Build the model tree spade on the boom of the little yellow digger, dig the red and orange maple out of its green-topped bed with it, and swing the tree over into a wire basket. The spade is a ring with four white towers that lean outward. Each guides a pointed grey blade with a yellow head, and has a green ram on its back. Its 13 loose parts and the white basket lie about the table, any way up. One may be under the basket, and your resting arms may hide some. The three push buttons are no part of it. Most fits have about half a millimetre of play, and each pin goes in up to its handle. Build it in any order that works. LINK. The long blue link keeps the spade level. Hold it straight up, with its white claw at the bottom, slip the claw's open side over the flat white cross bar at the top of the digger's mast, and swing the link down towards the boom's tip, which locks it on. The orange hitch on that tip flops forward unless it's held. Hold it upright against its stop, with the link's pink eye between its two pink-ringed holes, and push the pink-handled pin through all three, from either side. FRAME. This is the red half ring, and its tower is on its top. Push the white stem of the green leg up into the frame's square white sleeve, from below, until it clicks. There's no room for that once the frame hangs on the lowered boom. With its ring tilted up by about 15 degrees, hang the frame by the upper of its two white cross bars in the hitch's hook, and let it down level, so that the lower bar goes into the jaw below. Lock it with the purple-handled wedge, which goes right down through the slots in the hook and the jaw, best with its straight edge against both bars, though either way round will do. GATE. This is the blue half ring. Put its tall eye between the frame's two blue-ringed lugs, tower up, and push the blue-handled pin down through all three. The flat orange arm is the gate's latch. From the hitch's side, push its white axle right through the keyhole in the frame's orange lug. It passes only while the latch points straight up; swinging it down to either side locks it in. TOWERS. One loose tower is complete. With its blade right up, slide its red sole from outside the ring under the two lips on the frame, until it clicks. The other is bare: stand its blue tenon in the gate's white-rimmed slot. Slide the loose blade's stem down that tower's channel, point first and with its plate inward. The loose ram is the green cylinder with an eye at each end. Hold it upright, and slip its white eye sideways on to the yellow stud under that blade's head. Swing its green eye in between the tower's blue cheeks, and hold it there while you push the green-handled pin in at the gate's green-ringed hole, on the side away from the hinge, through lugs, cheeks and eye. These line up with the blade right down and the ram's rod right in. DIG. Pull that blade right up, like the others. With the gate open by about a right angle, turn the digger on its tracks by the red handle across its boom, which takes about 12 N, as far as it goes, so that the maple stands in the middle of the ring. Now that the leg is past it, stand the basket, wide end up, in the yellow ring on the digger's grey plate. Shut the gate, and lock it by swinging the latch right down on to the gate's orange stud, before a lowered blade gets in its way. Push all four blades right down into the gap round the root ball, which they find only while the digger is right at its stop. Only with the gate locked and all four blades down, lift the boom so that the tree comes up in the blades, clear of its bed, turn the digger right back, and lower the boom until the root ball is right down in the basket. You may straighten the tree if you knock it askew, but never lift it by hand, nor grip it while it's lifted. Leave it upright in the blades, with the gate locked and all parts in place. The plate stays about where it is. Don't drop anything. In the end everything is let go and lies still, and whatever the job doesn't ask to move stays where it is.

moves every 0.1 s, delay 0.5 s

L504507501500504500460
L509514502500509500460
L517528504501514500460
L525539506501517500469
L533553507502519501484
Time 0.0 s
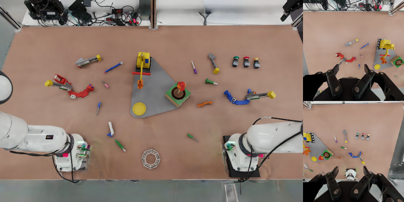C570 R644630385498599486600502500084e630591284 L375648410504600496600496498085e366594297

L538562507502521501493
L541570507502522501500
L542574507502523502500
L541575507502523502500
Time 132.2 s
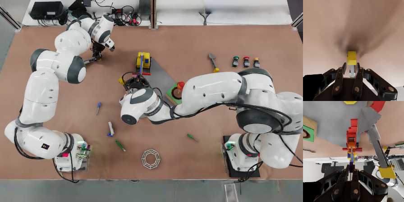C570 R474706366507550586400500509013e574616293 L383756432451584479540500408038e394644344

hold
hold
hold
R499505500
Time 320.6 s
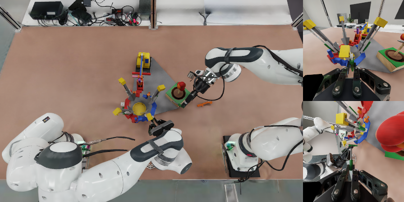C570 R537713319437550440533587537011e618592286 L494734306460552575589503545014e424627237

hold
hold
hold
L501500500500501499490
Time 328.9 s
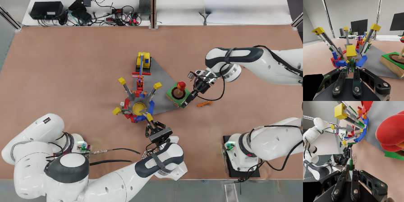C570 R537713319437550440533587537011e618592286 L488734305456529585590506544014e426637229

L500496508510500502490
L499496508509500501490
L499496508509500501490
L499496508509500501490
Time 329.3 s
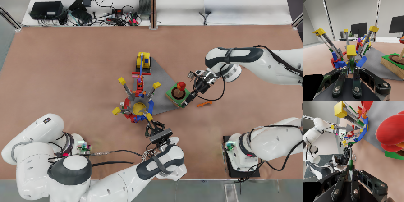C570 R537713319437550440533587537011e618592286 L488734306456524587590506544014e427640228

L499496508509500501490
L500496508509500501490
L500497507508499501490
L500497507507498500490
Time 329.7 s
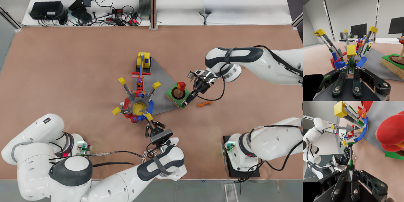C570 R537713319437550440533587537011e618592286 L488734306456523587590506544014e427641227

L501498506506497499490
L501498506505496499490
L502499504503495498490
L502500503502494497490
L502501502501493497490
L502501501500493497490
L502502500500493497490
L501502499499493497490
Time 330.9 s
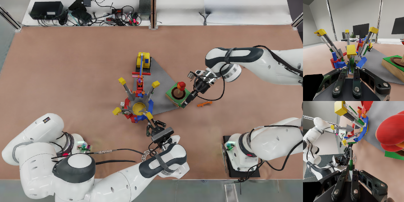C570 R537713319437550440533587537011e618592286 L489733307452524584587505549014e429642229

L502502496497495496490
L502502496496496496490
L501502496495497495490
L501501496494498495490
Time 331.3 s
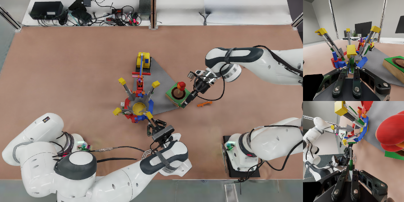C570 R537713319437550440533587537011e618592286 L489734307448527581585504552014e430642231

L501501496494498495490
L500501497494499494490
L499501498493499494490
L499501498493499494490
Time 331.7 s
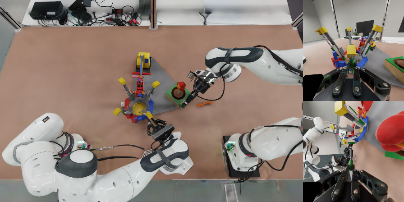C570 R537713319437550440533587537011e618592286 L488734308447529580584504555014e431642232

L499501498494499495490
L499502498496499496490
L499502498497499497490
L500502498498499497490
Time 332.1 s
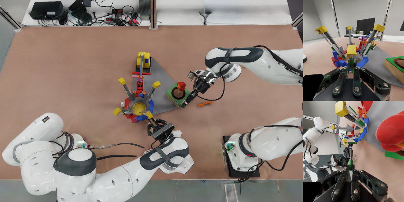C570 R537713319437550440533587537011e618592286 L489734307447533578583504555014e430640233

L500503497498499497490
L500502498498499498490
hold
hold
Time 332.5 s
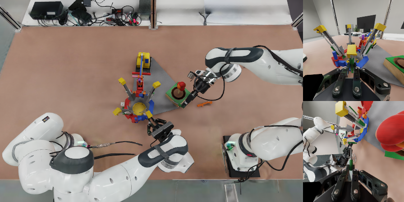C570 R537713319437550440533587537011e618592286 L488733308447536577583504555014e429637234

hold
hold
hold
hold
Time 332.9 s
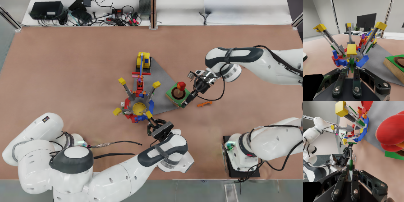C570 R537713319437550440533587537011e618592286 L489734307447538576583503556014e429637234

hold
hold
L501500500502500501490
L501500501503500501490
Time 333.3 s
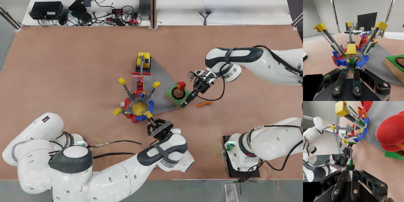C570 R537713319437550440533587537011e618592286 L488734307447539576583503556014e429636234

L502500501504499502490
L502500502504499502490
L503500502505499503490
L504499503505499503490
L504499503506499503490
L505499503505499503490
L505499502504499502490
L505498502504499502490
L505498502503499501490
L505498502503499501490
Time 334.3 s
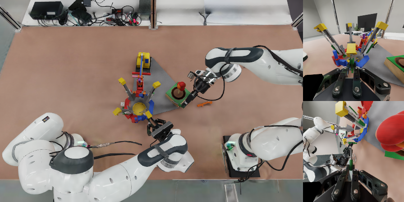C570 R537713319437550440533587537011e618592286 L488734307447537576583503556014e429638234

L505498502
L504499502
L504499501
L502499501
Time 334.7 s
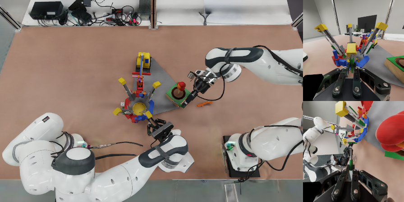C570 R537713319437550440533587537011e618592286 L488734307446535576582503557014e430639233

hold
hold
hold
hold
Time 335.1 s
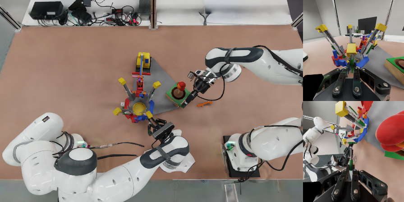C570 R537713319437550440533587537011e618592286 L489734308445533577582502557014e431641233

hold
hold
hold
hold
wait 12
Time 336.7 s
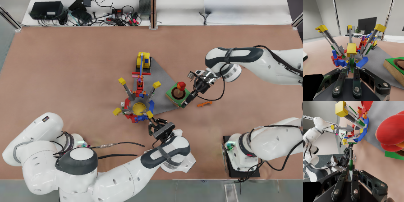C570 R537713319437550440533587537011e618592286 L490734308445533577582502558014e431641234

hold
L501500499
L501499499501501501490
L501498499502502501490
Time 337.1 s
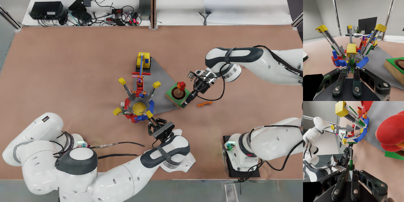C570 R537713319437550440533587537011e618592286 L489734308445533577582502558014e431641234

L501496500503502501490
L501496501503502502490
L501496502504502502490
L501496503505501503490
L501496504506501503490
L500497504506501504490
L501497504507501504490
L501498504506501503490
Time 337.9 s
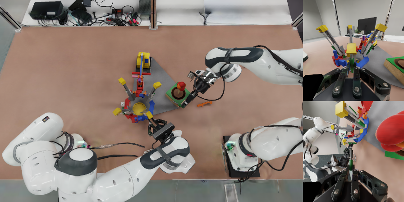C570 R537713319437550440533587537011e618592286 L489734307445533577582503557014e431641233

L501498504506500503490
L502498504506500503490
L502498504505500502490
L502498504505500502490
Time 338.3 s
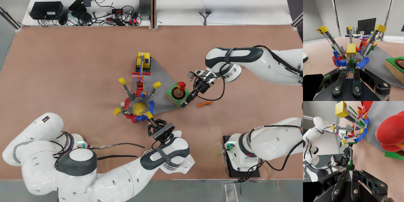C570 R537713319437550440533587537011e618592286 L489734307446531578582503556014e431641233

L502498503504500501490
L502498503
L501498502
L501498502
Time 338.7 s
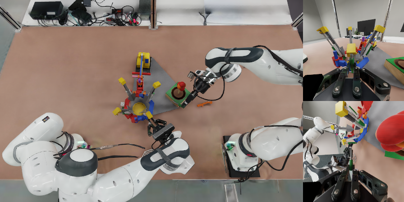C570 R537713319437550440533587537011e618592286 L489733307445529579583503556014e431643232

L502499501
L502499499
L502500498
L502501498
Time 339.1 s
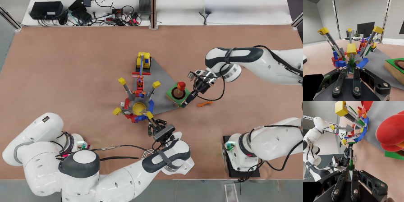C570 R537713319437550440533587537011e618592286 L489733308445524580583503556014e432645232

L502501498
L501501498
L501501498
hold
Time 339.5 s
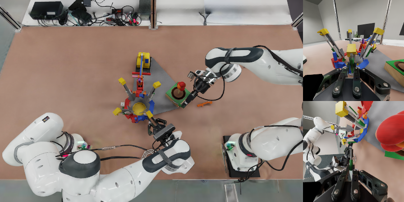C570 R537713319437550440533587537011e618592286 L489733308445524580582502557014e432645232

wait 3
L499502500
L498502501
L498502501
L498502501
L498502501
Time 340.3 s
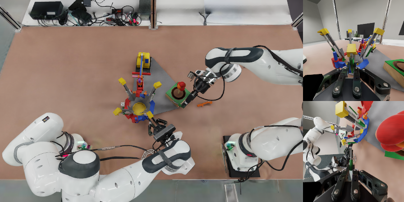C570 R537713319437550440533587537011e618592286 L489732308445525580583502556014e432645232

L499502500
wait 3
L499501500501500501490
L499501500502500502490
L499501501503500503490
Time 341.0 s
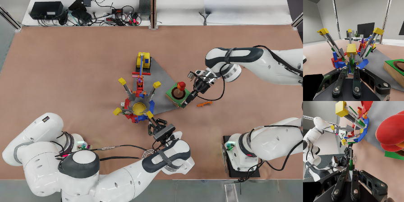C570 R537713319437550440533587537011e618592286 L489733308445525580583502556014e432645232

L498500501504500503490
L498500502505500504490
L498500502506500505490
L498500503507500506490
L499499503508501506490
L499497502508501506490
L500495501509501507490
L501493501509501507490
L501493501510501507490
L501493502510501507490
L501493502510501507490
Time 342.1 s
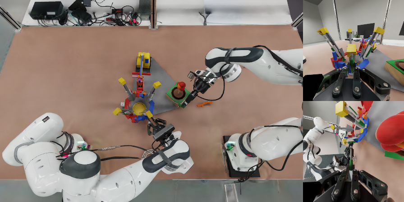C570 R537713319437550440533587537011e618592286 L488734309445523580583502556014e432646231

L501492502510501507490
L501492502510501507490
L501492503510501507490
L501492503510501507490
